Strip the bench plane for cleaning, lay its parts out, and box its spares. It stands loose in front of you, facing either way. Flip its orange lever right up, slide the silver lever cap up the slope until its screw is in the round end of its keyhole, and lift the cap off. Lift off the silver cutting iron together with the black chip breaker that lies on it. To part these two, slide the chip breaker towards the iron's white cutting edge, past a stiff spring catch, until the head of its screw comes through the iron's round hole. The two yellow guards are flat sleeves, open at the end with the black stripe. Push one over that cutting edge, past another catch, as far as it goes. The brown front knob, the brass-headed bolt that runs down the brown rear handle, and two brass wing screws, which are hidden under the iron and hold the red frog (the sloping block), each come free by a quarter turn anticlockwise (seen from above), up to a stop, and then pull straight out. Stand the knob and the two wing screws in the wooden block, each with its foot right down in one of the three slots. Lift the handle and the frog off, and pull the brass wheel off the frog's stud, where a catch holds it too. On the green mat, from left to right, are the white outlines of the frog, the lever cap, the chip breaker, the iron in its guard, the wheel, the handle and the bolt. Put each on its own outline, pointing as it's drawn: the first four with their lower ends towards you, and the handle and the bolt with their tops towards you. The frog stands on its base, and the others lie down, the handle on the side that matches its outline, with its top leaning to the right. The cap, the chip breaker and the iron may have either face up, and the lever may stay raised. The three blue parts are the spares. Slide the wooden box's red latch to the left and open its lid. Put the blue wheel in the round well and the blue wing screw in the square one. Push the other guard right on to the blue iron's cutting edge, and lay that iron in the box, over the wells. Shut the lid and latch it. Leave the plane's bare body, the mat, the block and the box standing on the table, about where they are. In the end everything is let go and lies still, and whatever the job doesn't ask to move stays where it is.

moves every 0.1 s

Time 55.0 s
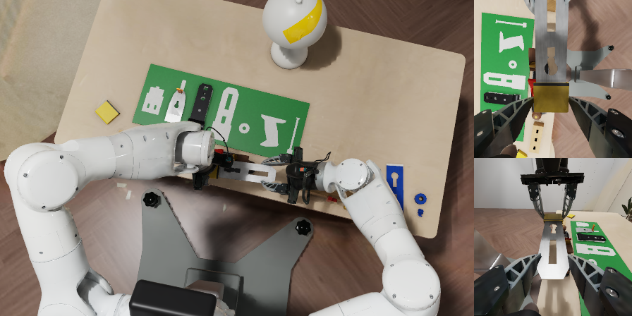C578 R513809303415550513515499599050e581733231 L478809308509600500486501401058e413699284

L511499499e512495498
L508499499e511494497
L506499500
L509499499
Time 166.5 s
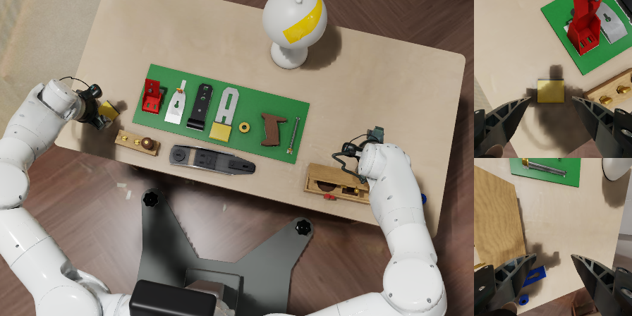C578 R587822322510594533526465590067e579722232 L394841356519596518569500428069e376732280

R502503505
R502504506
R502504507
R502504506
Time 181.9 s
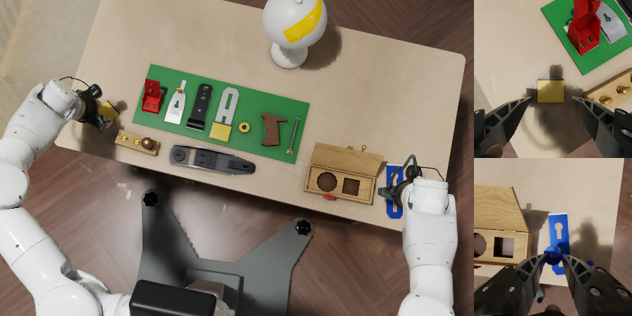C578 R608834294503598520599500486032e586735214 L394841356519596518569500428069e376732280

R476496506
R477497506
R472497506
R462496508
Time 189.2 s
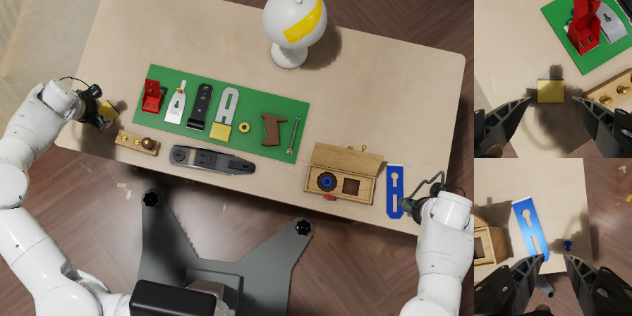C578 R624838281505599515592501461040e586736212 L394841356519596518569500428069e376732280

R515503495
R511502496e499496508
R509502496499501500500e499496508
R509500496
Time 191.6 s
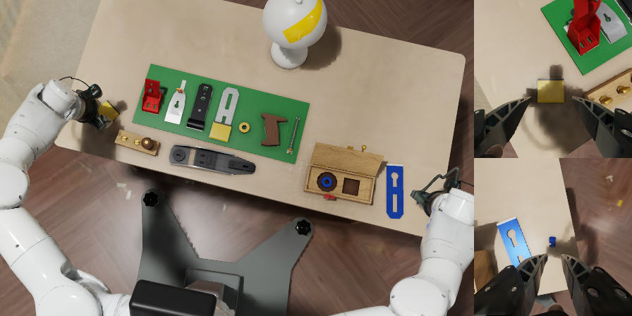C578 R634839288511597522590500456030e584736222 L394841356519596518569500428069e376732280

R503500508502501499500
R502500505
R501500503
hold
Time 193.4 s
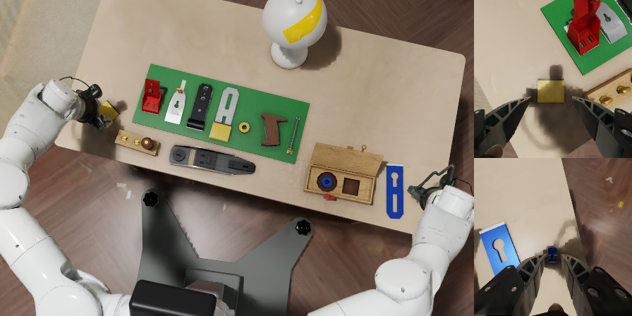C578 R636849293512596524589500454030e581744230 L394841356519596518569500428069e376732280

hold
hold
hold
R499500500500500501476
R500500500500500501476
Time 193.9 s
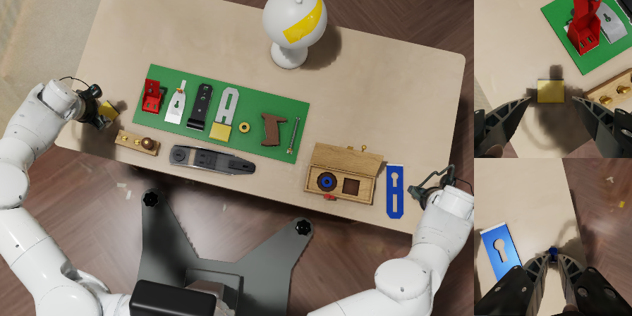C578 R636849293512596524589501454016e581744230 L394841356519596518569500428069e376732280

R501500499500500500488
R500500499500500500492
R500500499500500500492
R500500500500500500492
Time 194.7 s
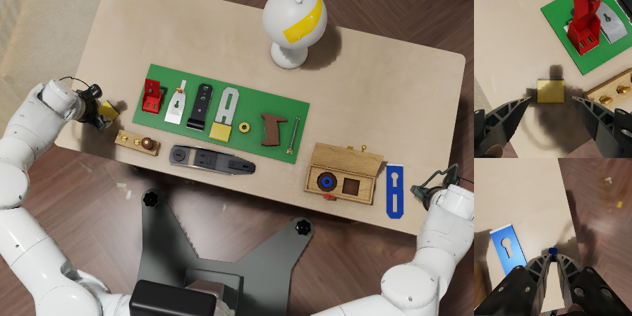C578 R636842292512597523589500454015e583740227 L394841356519596518569500428069e376732280

R500476503
R499491503
hold
hold
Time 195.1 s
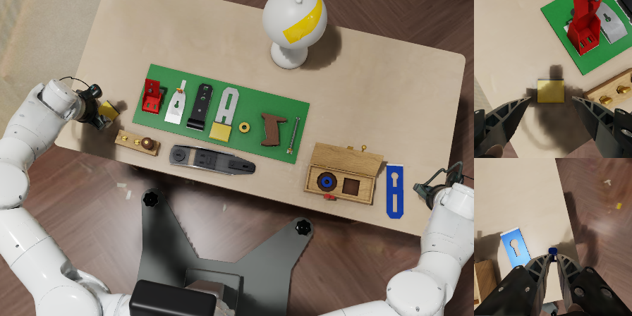C578 R636837293512596524589501454015e584737224 L394841356519596518569500428069e376732280

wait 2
R488498501499498500490
R475495503499497500490
R465493507501495501490
R462493508501495501490
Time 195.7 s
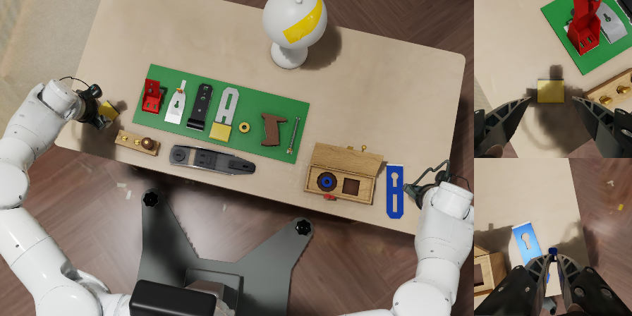C578 R627836293511597523591499458015e585734219 L394841356519596518569500428069e376732280

R464493507501495501490
R462493508501495501490
R463494506501495500490
R462494507501495501490
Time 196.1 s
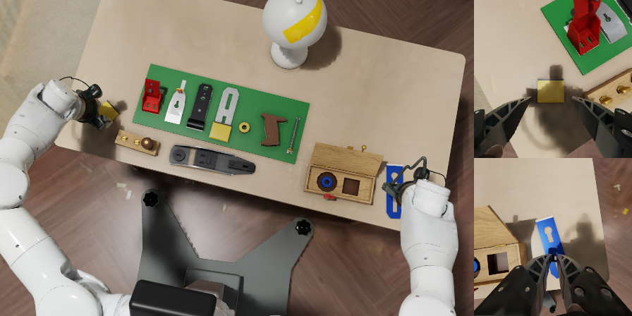C578 R613834295510597524593499464015e586732214 L394841356519596518569500428069e376732280

R463495506501495501490
R463495507501495501490
R464496506501495501490
R464498506501495500490
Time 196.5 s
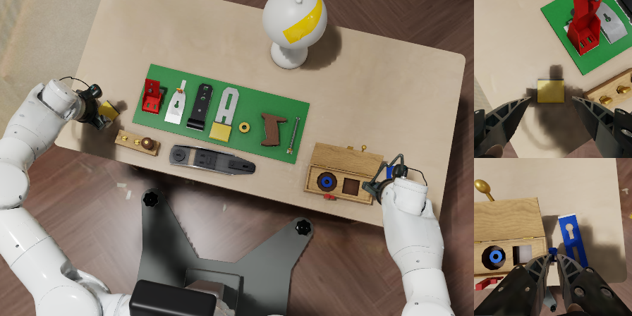C578 R599833297508596525596500471015e586732212 L394841356519596518569500428069e376732280

R462500506500495500490
R463501506500495501490
R467508506501495501490
R472514503500496500490
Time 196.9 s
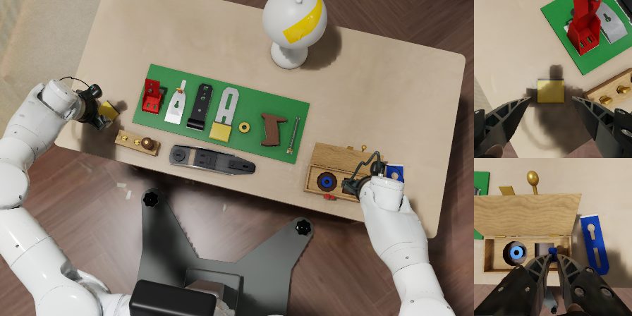C578 R585835299506596527597500477015e586732214 L394841356519596518569500428069e376732280

R479514500499497500490
R489516500
R497518499
R500517498e499508505
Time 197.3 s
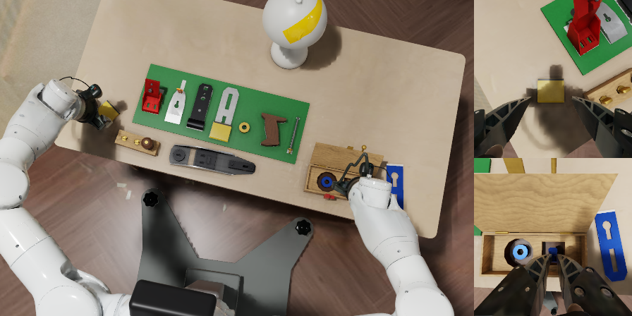C578 R581841299506596527598500479015e585733218 L394841356519596518569500428069e376732280

R500510498e500507501
R499508500
R501508501
R500508500
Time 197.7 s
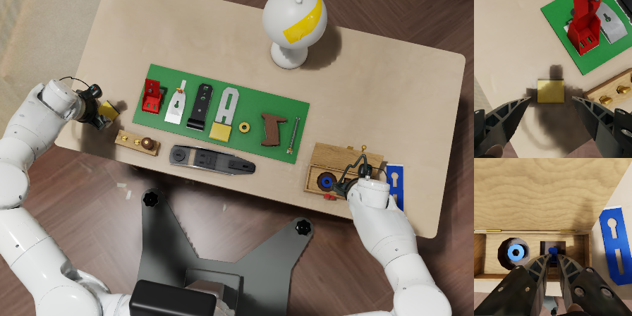C578 R581844299506596526598500479015e585735219 L394841356519596518569500428069e376732280

R500508500
R500508500
R500508499
R500506499
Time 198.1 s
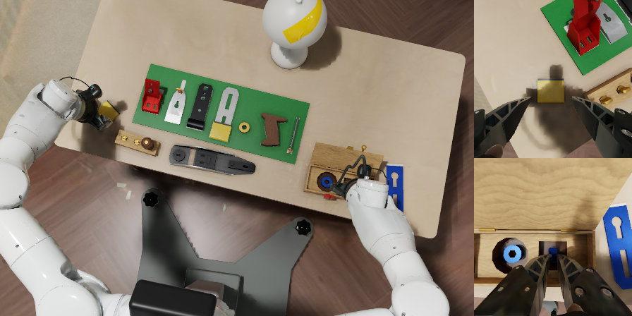C578 R581847299506596526598500479015e585735220 L394841356519596518569500428069e376732280

R500504499
hold
hold
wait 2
R500500500500500500514
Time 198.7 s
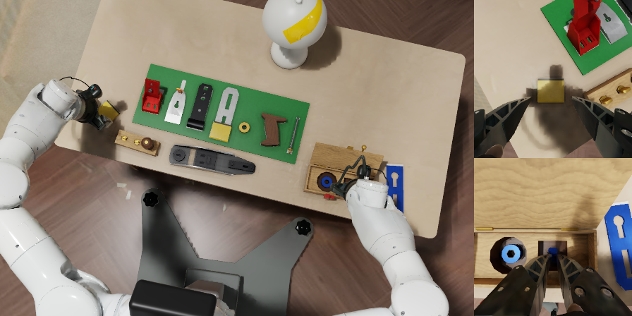C578 R581847299506596526598500479016e585736221 L394841356519596518569500428069e376732280

R500500500500500500508
R500500500500500500505
hold
hold
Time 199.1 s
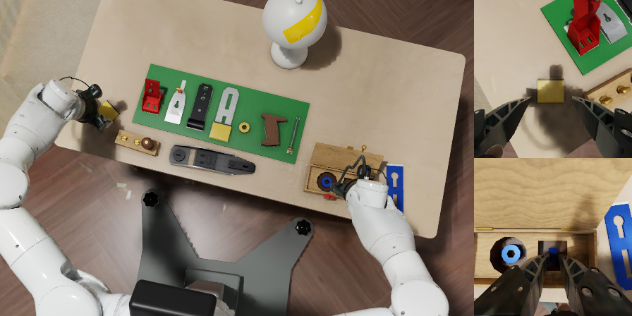C578 R581847299506596526598500479023e585735220 L394841356519596518569500428069e376732280

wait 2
R499490499
R499480498
R499474499
R498473500
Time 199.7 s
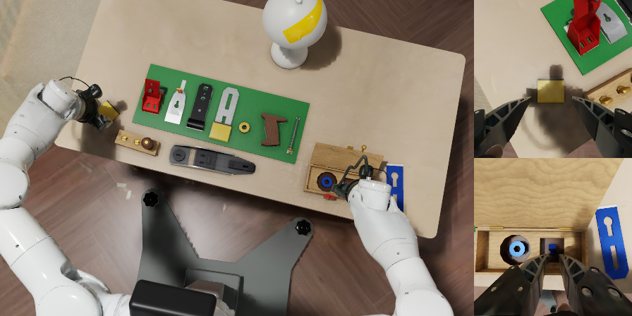C578 R581841297506597525598500479023e585734217 L394841356519596518569500428069e376732280

R498483501
R499493502
hold
hold
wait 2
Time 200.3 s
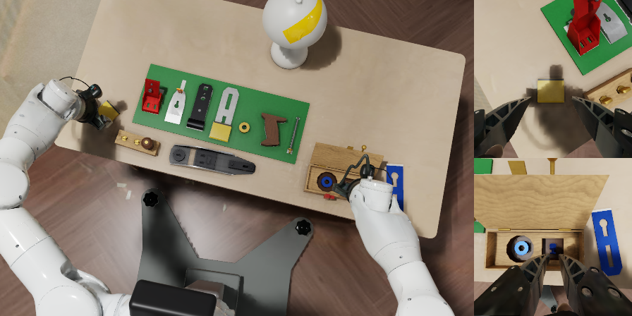C578 R581838298506596526598500479023e586733214 L394841356519596518569500428069e376732280

R510496498502498500540
R520494495504497500540
R530493492506498500529
R534494491506498500510
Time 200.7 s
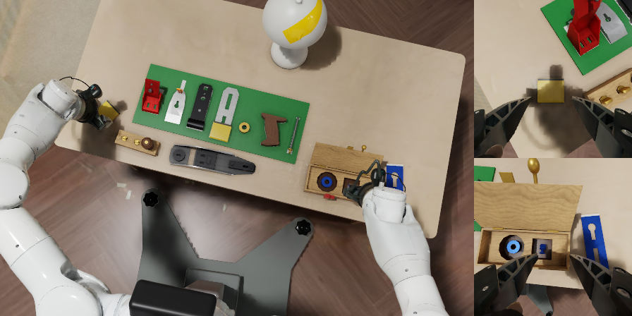C578 R589835296504594533599501484064e587734207 L394841356519596518569500428069e376732280

R528495492504498500500
R528497492505498499500
R532498492506497499500
R530500490504499499500
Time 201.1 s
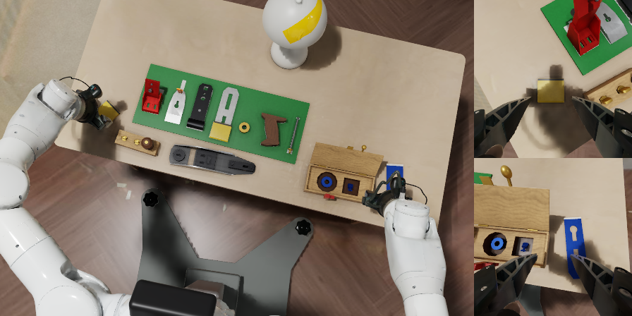C578 R601834293504592540599501488065e587736199 L394841356519596518569500428069e376732280

R527503492505499499500
R524506493505498500500
R524510490503499499500
R518507493502499499500
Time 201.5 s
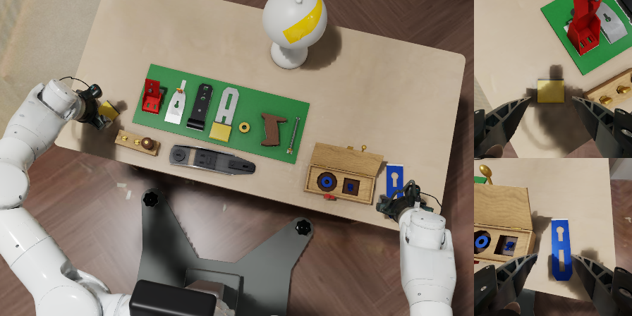C578 R610835291504589546600501491065e587737197 L394841356519596518569500428069e376732280

R511510494502499500500
R508511497502499500500
R505513496
R504510497501499499500
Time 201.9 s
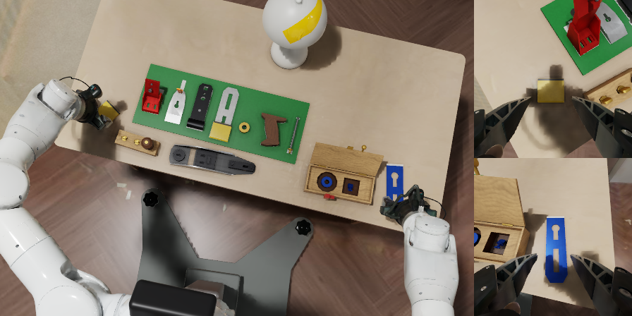C578 R613839290503587549600501492065e587737199 L394841356519596518569500428069e376732280

R503509497
R503509496
R503508498501499500500
R503508498
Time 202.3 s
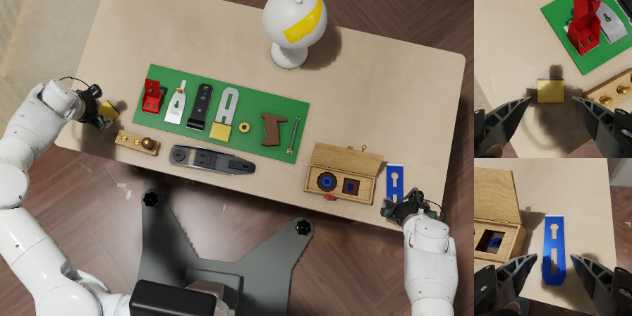C578 R614842290503586551600500493065e587737200 L394841356519596518569500428069e376732280

R502506497
R500503498
hold
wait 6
R500502501
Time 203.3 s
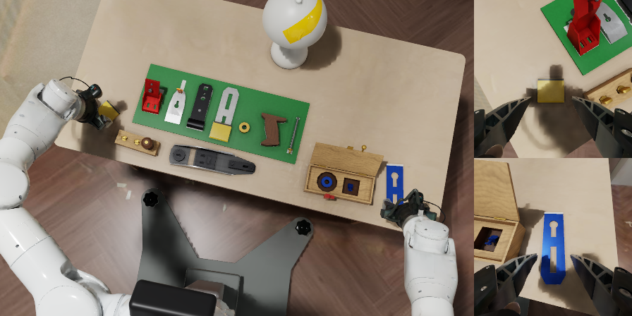C578 R614843289503586551600500494065e587737201 L394841356519596518569500428069e376732280

R501505503
R501507503
R501505501
R501505500
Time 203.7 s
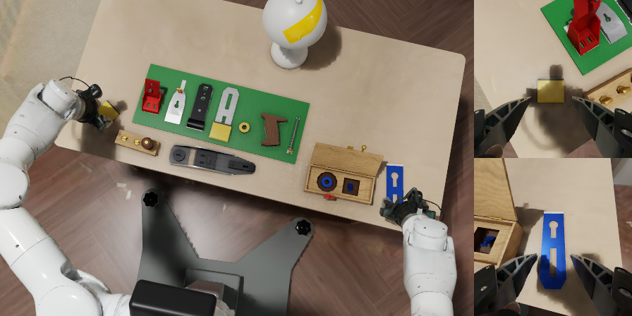C578 R615845291503586551600500494065e587737204 L394841356519596518569500428069e376732280

R501505502
R500507503
R500505502
R500504502
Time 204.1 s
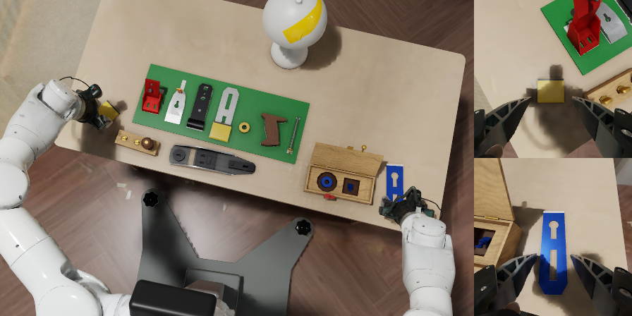C578 R615847292503586551600500494065e587738207 L394841356519596518569500428069e376732280

R501504504
R501504504
R501504501
R501504500
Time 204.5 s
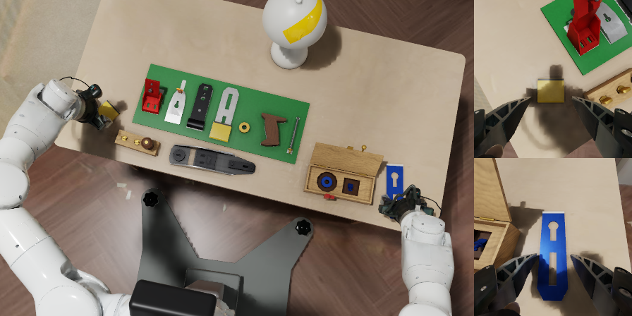C578 R615848293503586551600500494065e586738209 L394841356519596518569500428069e376732280

R500503500
R500502500
R500502500
hold
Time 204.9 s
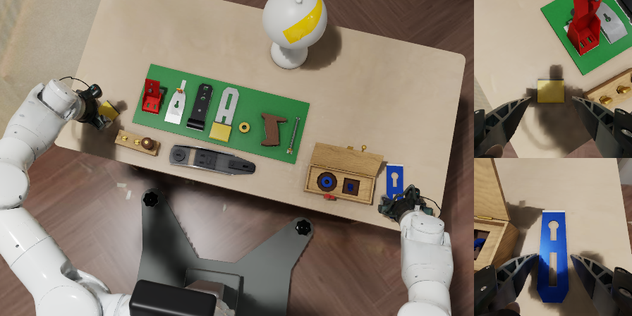C578 R615849293503586550600500494065e586738210 L394841356519596518569500428069e376732280

R500501499
R501501499
hold
hold
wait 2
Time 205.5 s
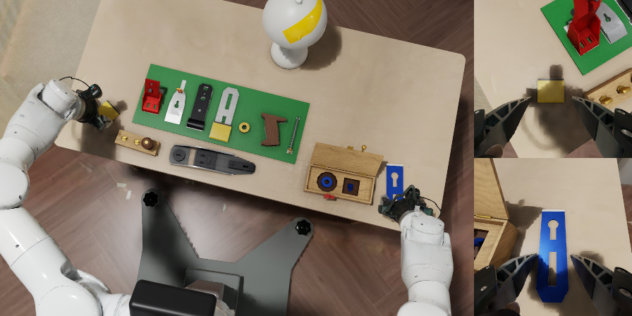C578 R615849293503586550600500494065e586738210 L394841356519596518569500428069e376732280

R500501500500500500472
R500501500500500500472
R500500500500500500484
R500500499500500500489
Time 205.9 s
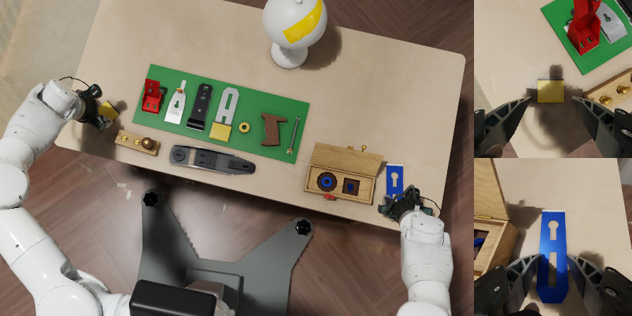C578 R615849293503586551600500494049e586738210 L394841356519596518569500428069e377733280

R500500499500500500489
R500500500500500500489
R500495500 L501508502
R500491500 L502515504
R500491502 L503513502
R499489504 L502508501
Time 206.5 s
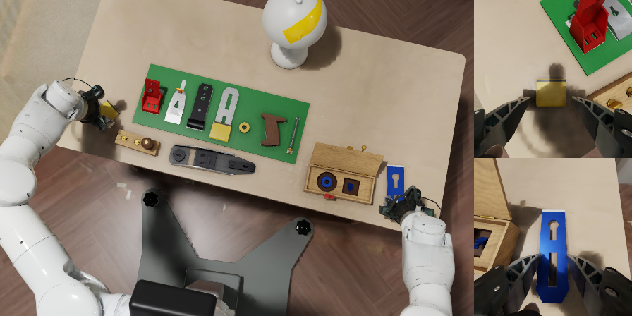C578 R615848292503587550600500494050e587738208 L394845357519596518569500428069e378735281

R500486503 L502506502
R500485504 L502507501
R500487505 L502506501
R499489504 L502505501
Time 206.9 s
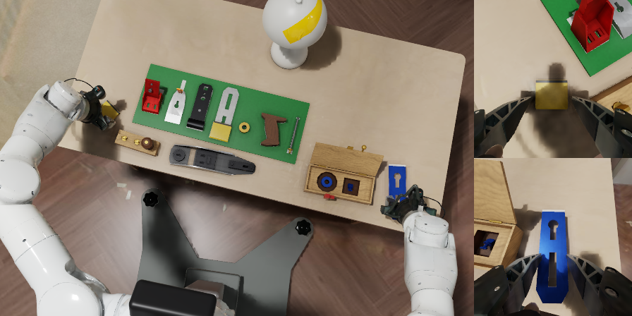C578 R615844292503587550600500494050e587737205 L395847357519596518569500428069e380737282

R500489504 L502505501
R500489504 L502505501
R500489504 L502504501
R499492504 L502503500
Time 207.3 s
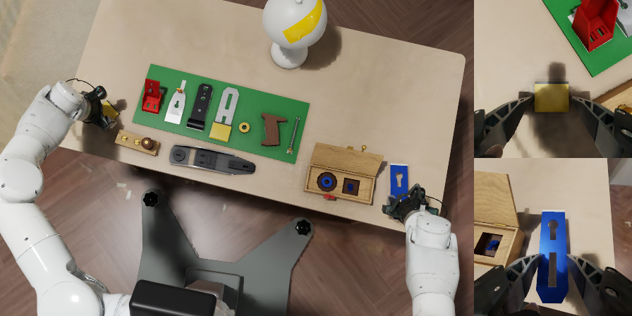C578 R615841292503587550600500493050e587737202 L395849357519596518569500428069e381738283

R499495504 L502501500
R499497503
R499497503
R499497503
R500498502
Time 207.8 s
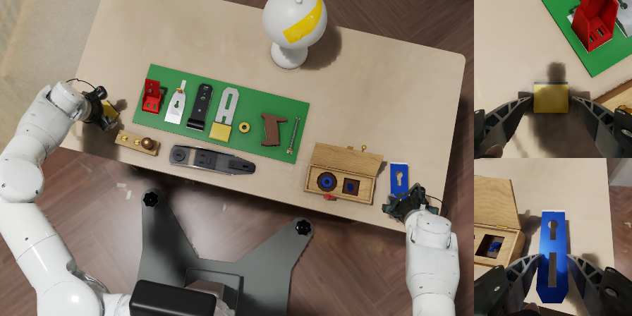C578 R615840293503586550600500494050e587736202 L395849357519596518569500428069e381738283

hold
hold
hold
L500500500500500500476
L500500500500500500476
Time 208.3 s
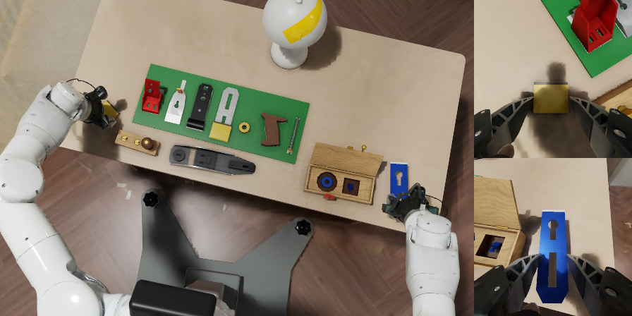C578 R615840293503586550600500494050e587736202 L396849357519596518569500428059e381738283

L500500500500500500486
L500500500500500500489
L500500500500500500489
L500500500500500500489
L500494500
L500488500
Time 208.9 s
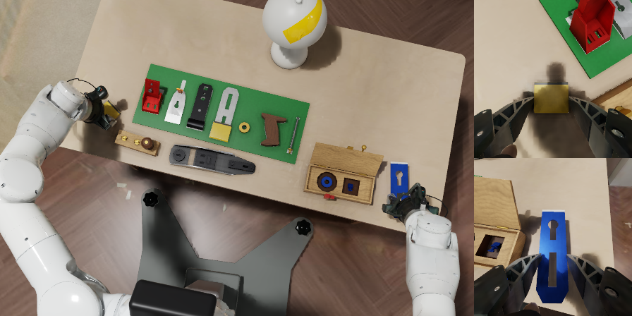C578 R615840293503586551600500494050e587736202 L396848357520596518569500427058e380737283

L498476501
L497468500
L499478501
L500492501
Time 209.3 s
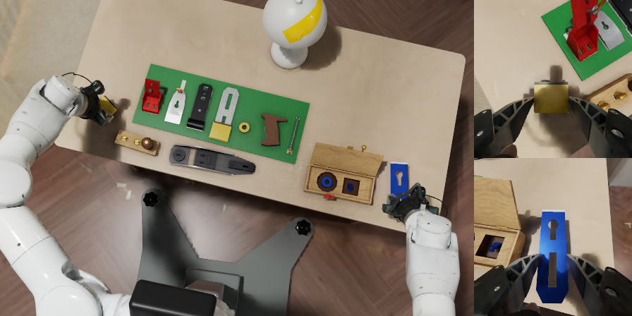C578 R615840293503586551600500494050e587736202 L396839358520596519569500427058e378732281

L498500499
L497500499
L497500499
hold
hold
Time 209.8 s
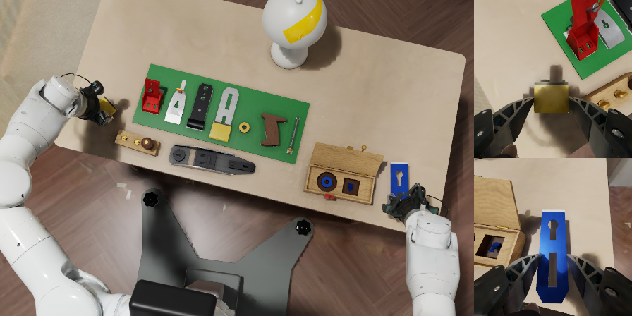C578 R615840293503586551600500494050e587736201 L396839357519596519569500428058e377731280

hold
R500488500 L509495493500503501490
R500475500 L519491486499507501490
R496471503502499500490 L528487482499510500490
R494473505503497499490 L528486480500510501490
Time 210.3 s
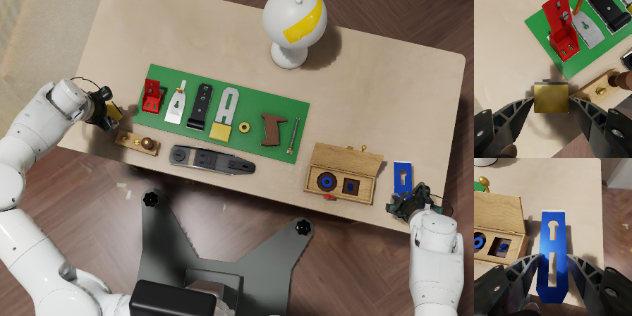C578 R615831292503586551600499495050e586737196 L403836352519597516561500421058e376728279

R494477503502496498490 L527486481500510501490
R487474504503496498490 L528486481500510500490
R478472504503495498490 L527486481500510500490e493494493
R475470506504494497490 L527487481500510500490e494495493
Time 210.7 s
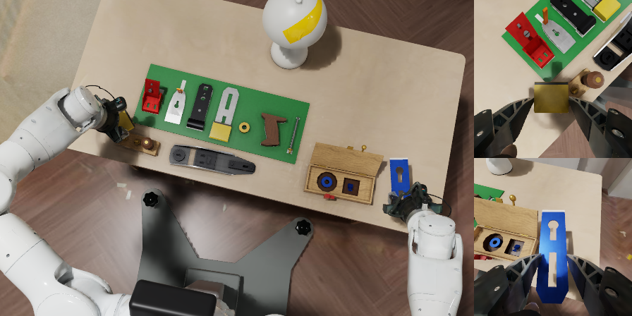C578 R609821293503585553600496501050e585739188 L413831343520597512549501413058e373723276

R472474507504494496490 L530486482500510499490
R468479506503494497490 L529486481500510500490
R465481505502493497490 L529486481500510500490
R479488503501496498490 L518491489500506500490
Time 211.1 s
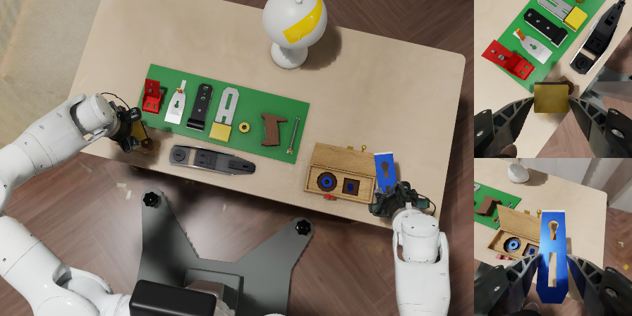C578 R598813295502583556599491509050e584741183 L424826336521597509538500407058e373720275

R478491504501495498490 L518491490500506500490
R471492504500494497490 L523489485500509500490
R463489505501493497490e500494500 L530487481500511500490e501497500
R476493503501495499490e500494500 L518492489500507500490e500500500
